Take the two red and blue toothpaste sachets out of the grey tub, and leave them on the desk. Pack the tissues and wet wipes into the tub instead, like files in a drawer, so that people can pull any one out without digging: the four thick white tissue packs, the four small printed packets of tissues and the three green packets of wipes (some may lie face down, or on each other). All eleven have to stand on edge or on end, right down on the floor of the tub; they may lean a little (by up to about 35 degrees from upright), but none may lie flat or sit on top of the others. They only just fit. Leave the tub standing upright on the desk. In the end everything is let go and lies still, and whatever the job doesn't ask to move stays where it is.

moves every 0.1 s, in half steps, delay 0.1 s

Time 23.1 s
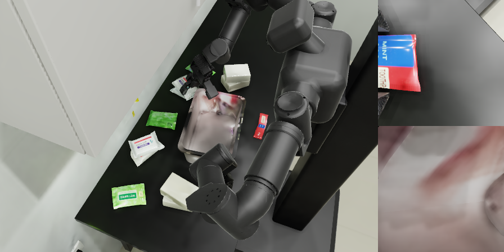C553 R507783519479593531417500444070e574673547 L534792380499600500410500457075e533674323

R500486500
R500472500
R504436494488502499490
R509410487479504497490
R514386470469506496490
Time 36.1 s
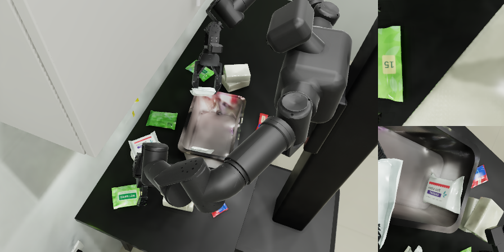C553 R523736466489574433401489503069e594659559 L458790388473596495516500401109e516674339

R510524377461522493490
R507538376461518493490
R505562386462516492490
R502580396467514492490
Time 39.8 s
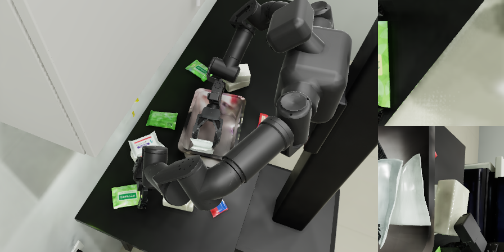C553 R521770429477545413403500525069e580694543 L457796388473596495516500401102e515677342

L502494499500500500486
L503494496500500500488
L503494496500500500485
L503496496500500500487
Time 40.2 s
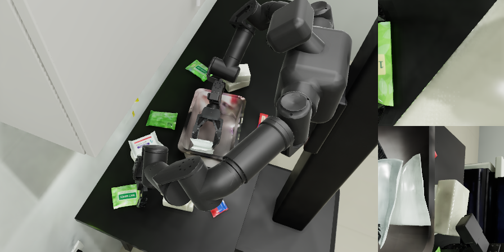C553 R521770429477545413403500525069e580694543 L457794388472596496516500401093e515677341

R500502500500498500514 L501496497500500500482
R500502500500498500512 L503498496500500500484
R499502503501500502510 L502486499500500500478
R496492497 L502472499500500500479
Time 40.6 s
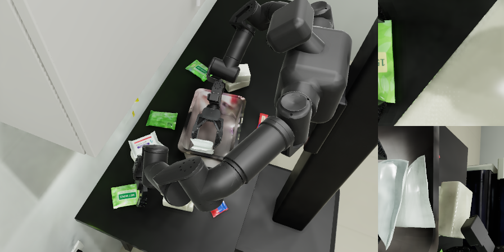C553 R522771430478546414403500525080e580694543 L458794388473596495516500401089e516675340

R496492497 L505446506507496492479
R496494500 L510428515515492486490
R496494500 L520404535522488482490
R496496500 L539394550526486476490
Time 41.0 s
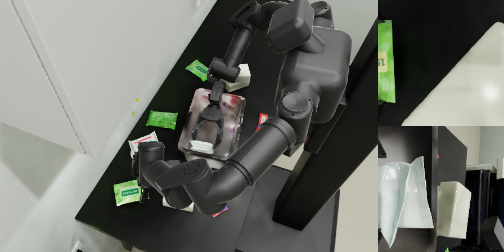C553 R522771429478545414403500525080e580694543 L463782391484599503522506403088e518672336

R498492505 L549392567526486476490
R502488513 L552396572526484476490
R507478528 L561404577525484474490
R510468538 L561408577523482475490
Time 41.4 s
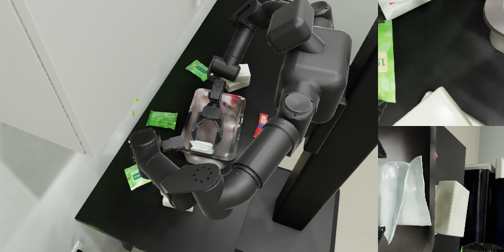C553 R522768432478545413403499525080e582692546 L476762406503598520535518408088e522667332

R511460553 L564416582522482473490
R511454562 L565420586522482473490
R506456571 L567426589521482474490
R505458572 L570430590521480474490
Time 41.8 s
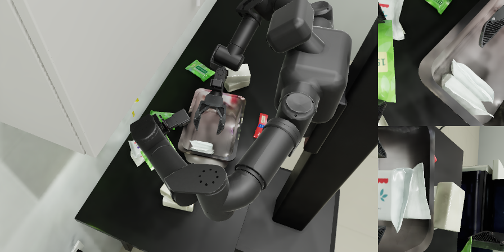C553 R525759443478545413403499524080e589685552 L491747423520591536552522418088e523666331

R502464575500500500500 L572436594521480474490
R500466576 L574440597519478475490
R497470578 L575448601519478475490
R496472581 L576454603519478475490
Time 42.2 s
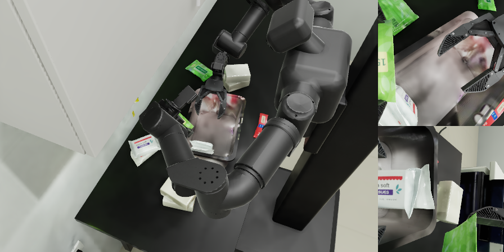C553 R525752458479545413403500524080e598679558 L506736443529580553570520431088e521665333

R495474583500502500508 L576468603519476475490
R495476583500502500508 L577474605518474473490
R497476582500502500512 L578488606518474473490e465508547
R497476582501502502509 L576498607519474475490e463518555
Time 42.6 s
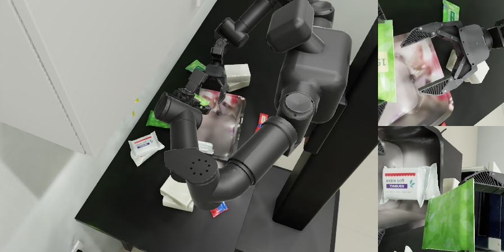C553 R525748474479544413403500523088e606674561 L521730466530565570585514450088e515668340

R495478583501502502512 L574520604517474476490
R495478583501502502508 L572534603517472476490
R497480584501502502512 L565556593515476477490
R497480584503502501509 L555570582512478480490
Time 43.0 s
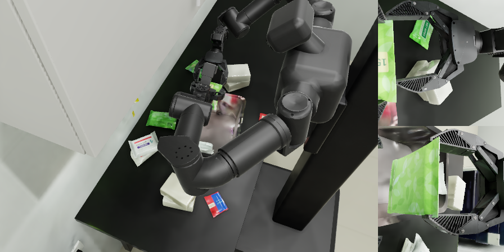C553 R526743490479544413403500523100e612672562 L534736487524551583595505469088e509677352

R497484575502504499507 L538584557505488488490
R495482565 L529586539502498495490
R497488544 L508566521
R496492529 L504546509
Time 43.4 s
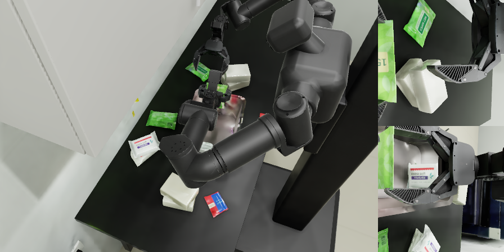C553 R525740502478545413403500525107e615670562 L539752496522547585597500474088e509689362

R499496512 L499520503
R498498505 L500506500
L498496501
L498496501
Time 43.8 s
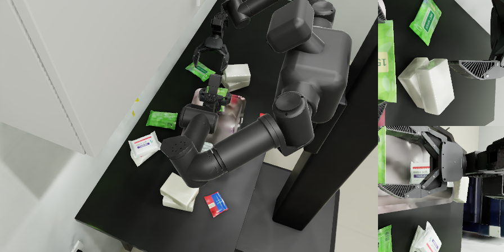C553 R525740504478545414403500525107e615670562 L540755496522547585597500475088e509691364

L498496501
L498496501
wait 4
L499506503
L498512505
L502518504
L505520502
L505522502
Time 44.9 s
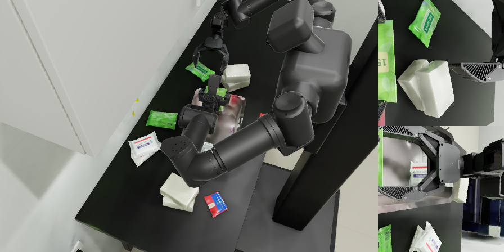C553 R525740504478545414403500525107e615670562 L539757497522547586597501475088e510692365

L505522502
L504522500
L506522499
L506522499
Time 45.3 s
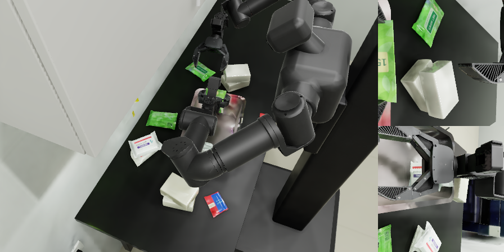C553 R525740504478545414403500525107e615670562 L539760497522547586597501475088e510694366

L507522501
L504522500
L504522500
L504514500
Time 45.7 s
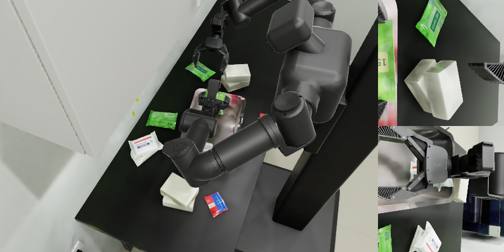C553 R525740504478545414403500525107e615670562 L539764497522547586597501475088e511696366

L506508499
L506504499
L506504499
L504504500
L504502500
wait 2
L502502499500500500514
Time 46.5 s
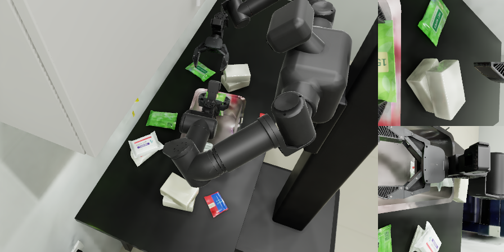C553 R525740504478545414403500525107e615670562 L539764497522547585597501475088e511696367

L502502499500500500508
L500500500500500500506
hold
hold
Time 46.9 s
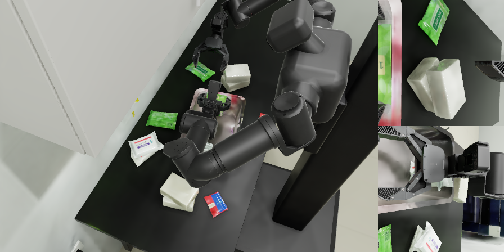C553 R525740504478545414403500525107e615670562 L539765497522547585597500475096e511696367

hold
hold
L497490490
L495482480
L485472465497500504500
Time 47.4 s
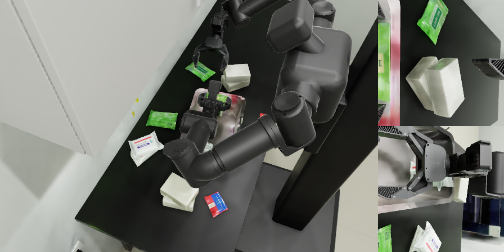C553 R525740504478545414403500525107e615670562 L539762496522547586597500475096e511694364

L482468455496502504500
L458466443484512513500
L435472434471520519500
L404472438469526527500
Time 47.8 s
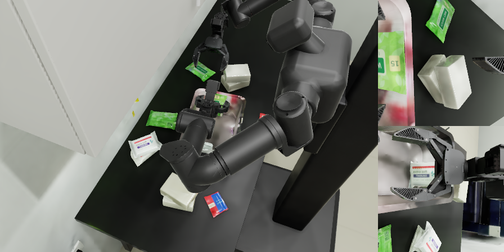C553 R525740504478545414403500525107e615670562 L533758484526558577594503466096e509684359

L393480439466528530500
L382492438464526536500
L385496441464526536500
L390500441463526534500
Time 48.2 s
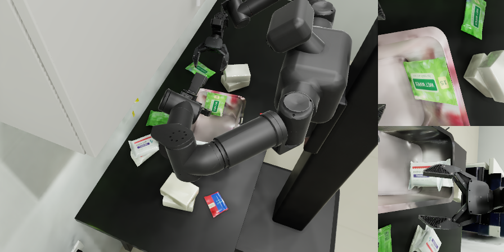C553 R525740504478545414403500525107e615670562 L513756471525581554583511445096e505669360

L390504441463526534500
L392508440464524536500
L393512439462524537500
L399518437461524538504
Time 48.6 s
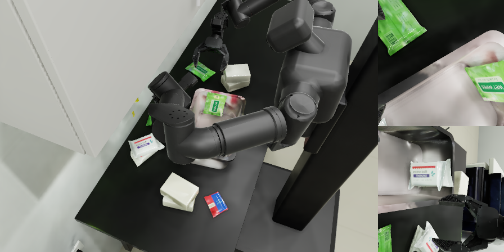C553 R525740504477545414403500525107e615670562 L492758459510596527567513427096e502659368

L402520438461524538500
L409532438461522538500
L415540442459522539500
L437556451463520534500
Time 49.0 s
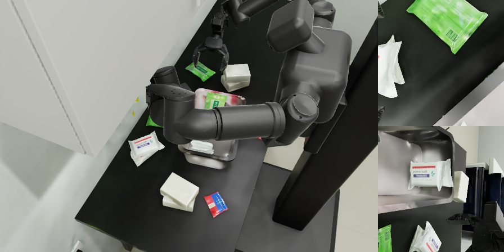C553 R525740504477545414403500525107e615670562 L474764447485599500550507414100e501654379

L452566462470516529500
L476560474479508517500
L493546486488504508500
L496522496496502504500
